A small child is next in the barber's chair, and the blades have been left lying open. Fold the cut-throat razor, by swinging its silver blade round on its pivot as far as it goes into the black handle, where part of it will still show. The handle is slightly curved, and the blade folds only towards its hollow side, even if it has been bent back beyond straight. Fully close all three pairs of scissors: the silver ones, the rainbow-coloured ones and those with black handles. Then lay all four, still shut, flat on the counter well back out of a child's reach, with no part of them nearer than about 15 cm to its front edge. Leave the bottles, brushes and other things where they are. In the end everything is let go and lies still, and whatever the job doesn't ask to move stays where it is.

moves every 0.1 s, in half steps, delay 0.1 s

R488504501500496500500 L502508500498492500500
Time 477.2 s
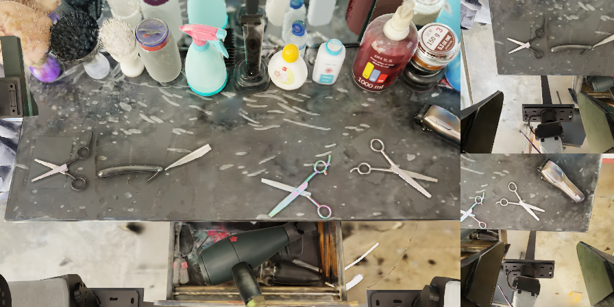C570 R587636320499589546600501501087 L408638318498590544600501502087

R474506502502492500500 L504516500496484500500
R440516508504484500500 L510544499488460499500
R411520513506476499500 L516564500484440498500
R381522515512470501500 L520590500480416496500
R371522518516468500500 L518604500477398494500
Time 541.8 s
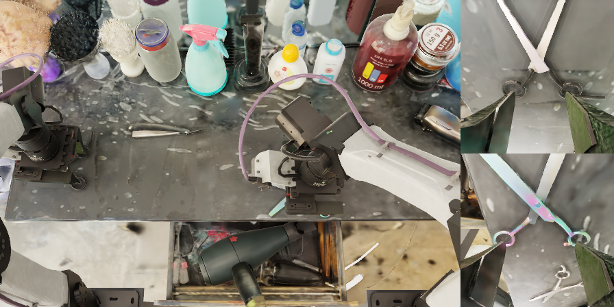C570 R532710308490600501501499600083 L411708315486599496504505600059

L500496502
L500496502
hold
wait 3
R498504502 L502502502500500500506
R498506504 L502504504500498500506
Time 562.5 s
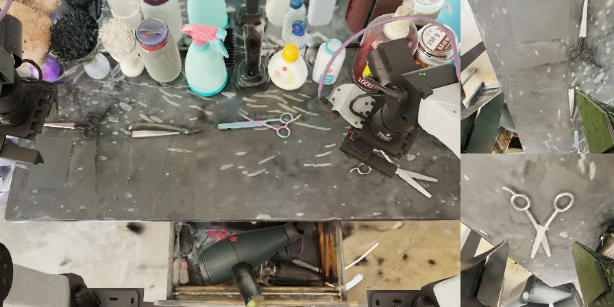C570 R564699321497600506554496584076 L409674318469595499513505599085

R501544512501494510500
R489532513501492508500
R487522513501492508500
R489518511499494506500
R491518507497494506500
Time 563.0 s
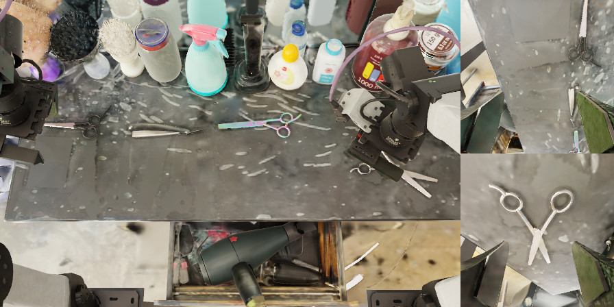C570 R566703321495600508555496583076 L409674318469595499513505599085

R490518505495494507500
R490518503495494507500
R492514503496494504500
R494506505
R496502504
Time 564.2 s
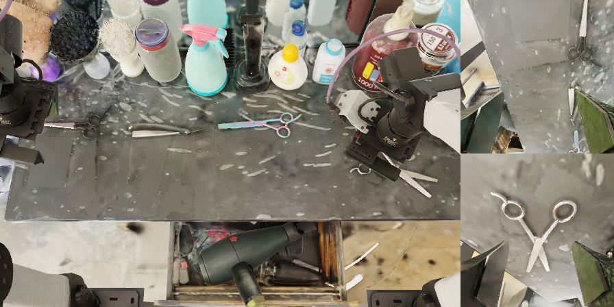C570 R565706322492599506553500585075 L409674318469595499513505599085

R503514492
R503518490
R502516496
R502516498
R502520496
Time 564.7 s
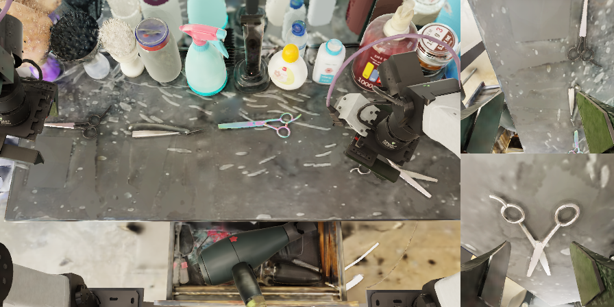C570 R565708322492599507553499585071 L409674318469595499513505599085

R501522494
R501522494
R501518494
R499514494
R499512494
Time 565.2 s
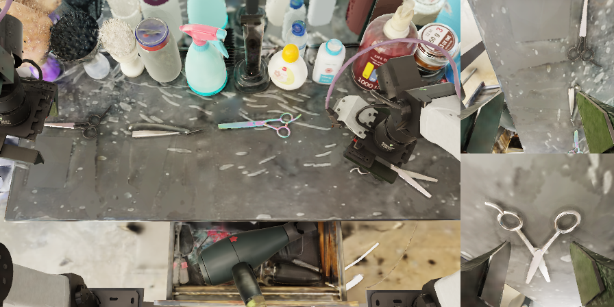C570 R565711322491599507553498585071 L409674318469595499513505599085

R499510494
R499508492
R501506490
R501506490
R501506490
R499504492
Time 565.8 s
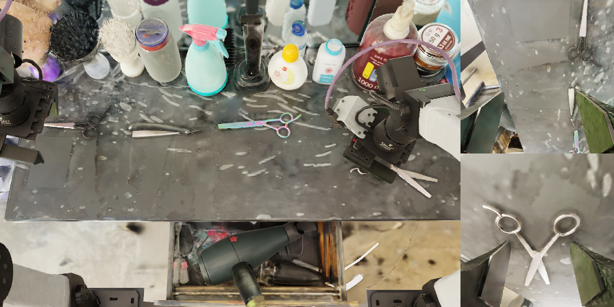C570 R565712322491599507553498585071 L409674318469595499513505599085

R499502494
R500502496
R502502496
R500502496498504498495
R500500498498504498495
R500500498498502498486
R500500498498502498489
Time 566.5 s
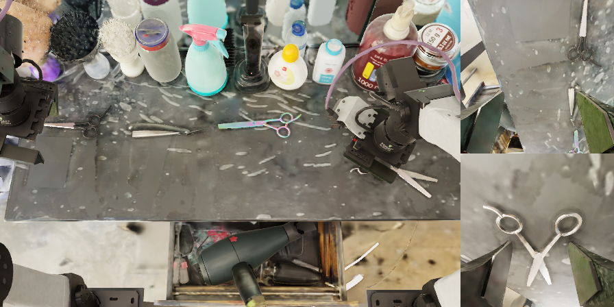C570 R565712322492599507554498584065 L409674318469595499513505599085

R498500498498500498482
R498500498498500500488
R498500498498500500481
R496500498498500500488
R496500498498500500482
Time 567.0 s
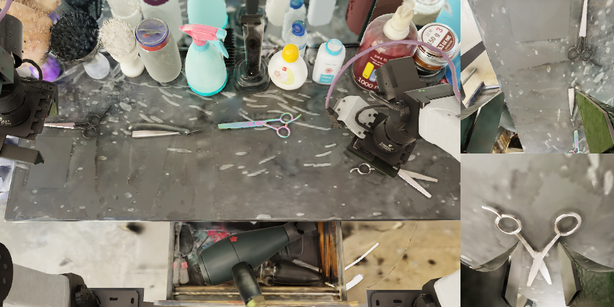C570 R565712322492599507555498584038 L409674318469595499513505599085

R496500498498498500488
R496500498498498500469
R496500498498498500476
R496500498498498500484
R496500498498498500484
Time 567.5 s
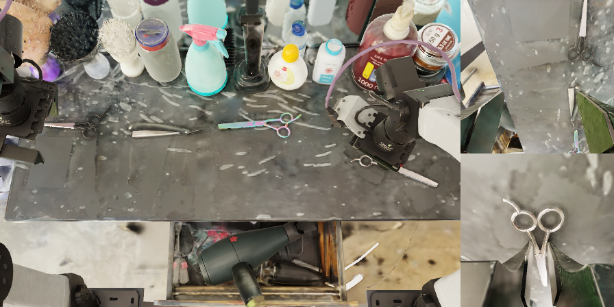C570 R565712322492599507555498584017 L409674318469595499513505599085

R496500498498498500484
R498478498
R498456498
R500458500
R501464506
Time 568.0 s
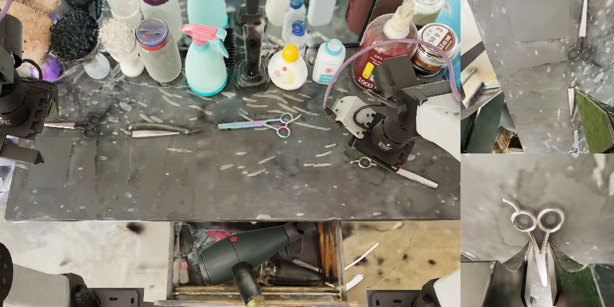C570 R564711321492600504554500584017 L409674318469595499513505599085

R502472504
R503474506506502501490
R501476510508502501490
R501476512508502501490
R501476512508502501490
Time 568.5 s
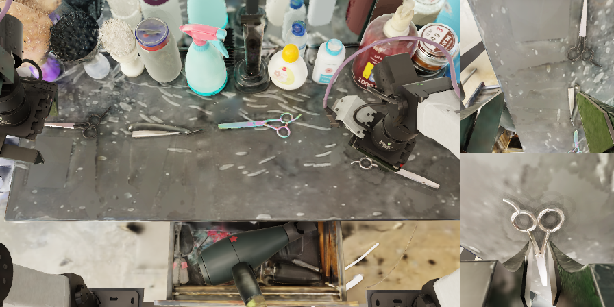C570 R564710320493600502554502584017 L409674318469595499513505599085

R501478512508502501490
R501484508506502501490
R502494504
hold
hold
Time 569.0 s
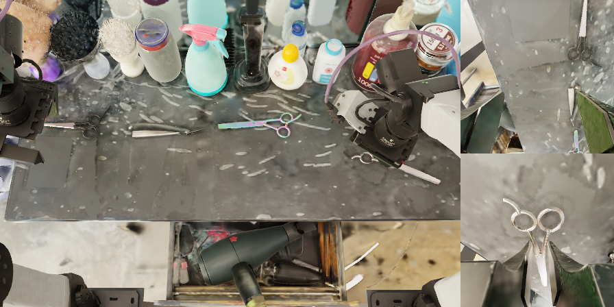C570 R564707322492599506554499584017 L409674318469595499513505599085

hold
R492498499500494500490
R482494500500488500490
R463486510506476497490
R442478522514464495490
R434482543525456492490
R440488562535452487490
R452498589539454486490
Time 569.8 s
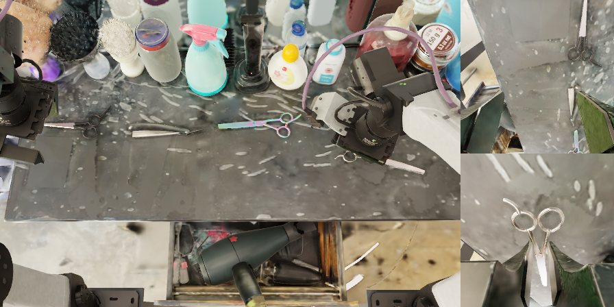C570 R554704323490599509540495591018 L409674318469595499513505599085

R459502612543454486490
R467516614537460488490
R473536597529464489490
R482544568519474490490
R487542551515482491490
